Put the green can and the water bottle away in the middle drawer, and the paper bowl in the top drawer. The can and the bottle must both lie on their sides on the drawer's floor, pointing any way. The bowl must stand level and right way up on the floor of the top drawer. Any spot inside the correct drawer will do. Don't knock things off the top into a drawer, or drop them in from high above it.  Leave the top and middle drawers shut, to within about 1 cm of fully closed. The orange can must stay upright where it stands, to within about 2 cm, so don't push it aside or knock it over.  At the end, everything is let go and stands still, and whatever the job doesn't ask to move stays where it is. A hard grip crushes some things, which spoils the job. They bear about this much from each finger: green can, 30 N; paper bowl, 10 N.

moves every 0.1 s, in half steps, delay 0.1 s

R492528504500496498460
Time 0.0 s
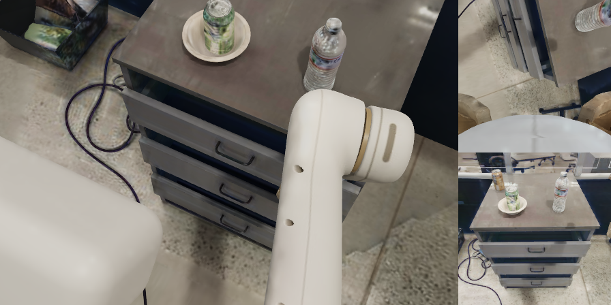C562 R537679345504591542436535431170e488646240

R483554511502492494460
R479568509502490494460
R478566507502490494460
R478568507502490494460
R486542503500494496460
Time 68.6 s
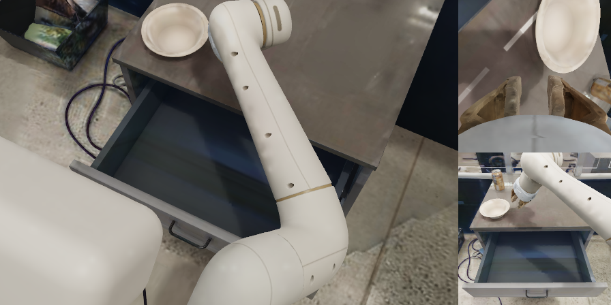C562 R495712426476582553533558426032e518672297

R440512496498484498500
R449528511500490500500
R463544522
R476556528
R480556527
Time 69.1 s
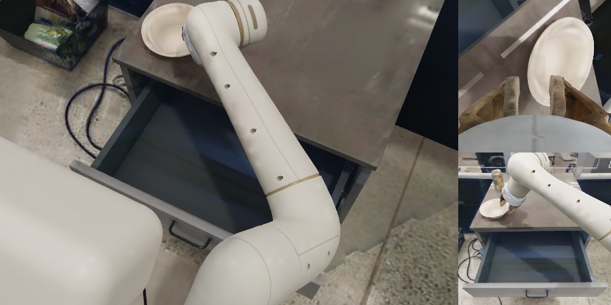C562 R483716428471582550541558429035e517672300

R482552525
R489534515498498500480
R496518504498498500480
R500506500500500500488
R500506500
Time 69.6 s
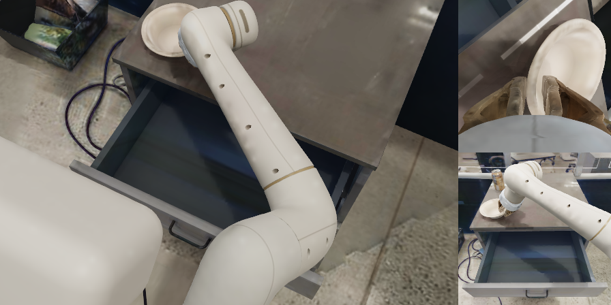C562 R480723431471582549542557429017e518675305

R500504500
hold
hold
R500502500500500500490
R500502500500500500490
hold
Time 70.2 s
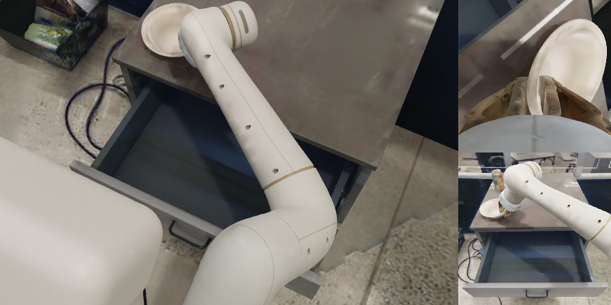C562 R480724431471582549542557429007e518675305

hold
hold
hold
R500478500
R500454500
R498438502
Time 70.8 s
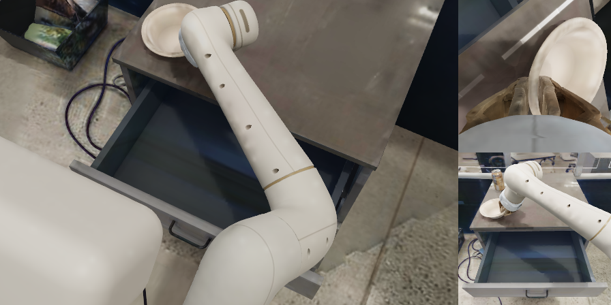C562 R481722431471582549541557429004e518675305

R496434502
R496458502
R494480502
R496494500
R498494500
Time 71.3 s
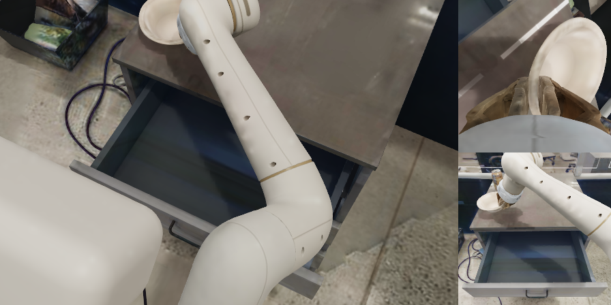C562 R480714431471582549541557429004e516673306

R498494500
hold
hold
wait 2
R500500470500498500500
R500500440500496500500
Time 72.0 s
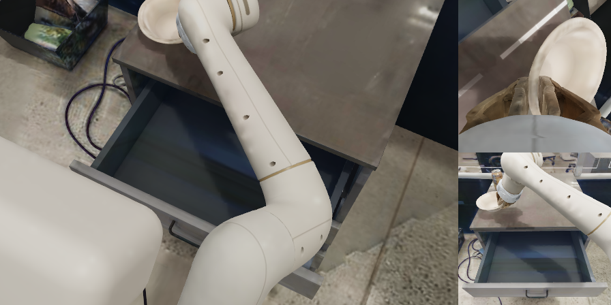C562 R480713431470582549542557429004e516673304

R507500423500496500500
R509500423500496500500
R507500423500494500500
R507500451
R509504451500498498500
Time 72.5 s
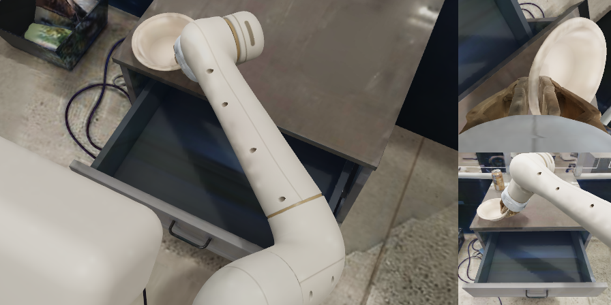C562 R479713414467582547545557432004e517669289

R504508438500496498500
R509508425500496500500
R511506449
R513512449500498498500
R506520437500494500500
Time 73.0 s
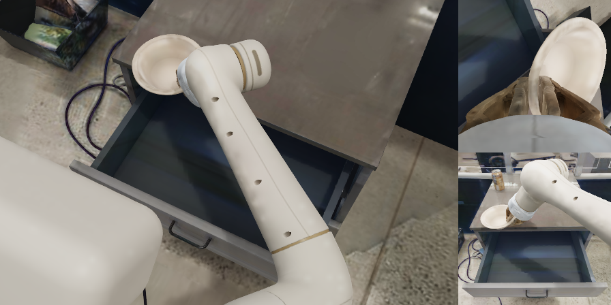C562 R480714400466582546548557433004e516666275

R513524427500494500500
R513516453
R515522455500498500500
R511534445500494500500
R520544437500494500500
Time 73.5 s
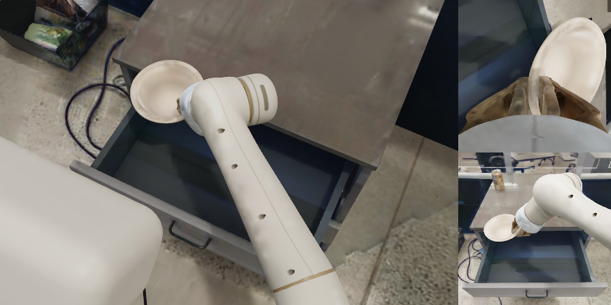C562 R481719387463582544552558437004e514665262

R515530459
R518538465498498500500e494500468
R518552461500494500500e498504470
R525562452498494500500
R518542469
